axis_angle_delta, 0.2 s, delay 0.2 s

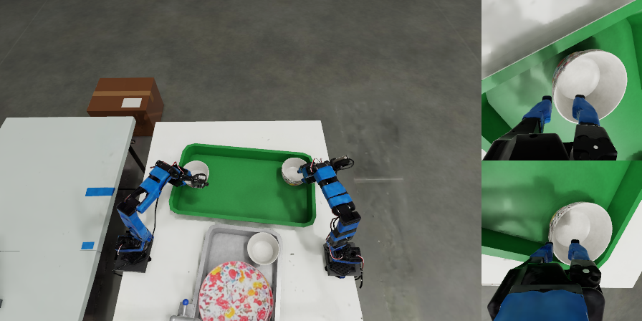R 259 -221 112, 28 12 -95, 89 33 30, 26. L 232 198 96, 24 -14 -96, 85 -45 27, 29. Camera -199 -33 934, 53 4 -85, 5 -100 -1

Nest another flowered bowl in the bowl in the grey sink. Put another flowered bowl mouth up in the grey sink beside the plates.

right position: -0.1 -0.2 -0.4; rotation: -0.34 0.90 -0.27 0.8; gripper: 2.6
left rotation: 0.48 0.86 -0.19 0.1; gripper: 3.0
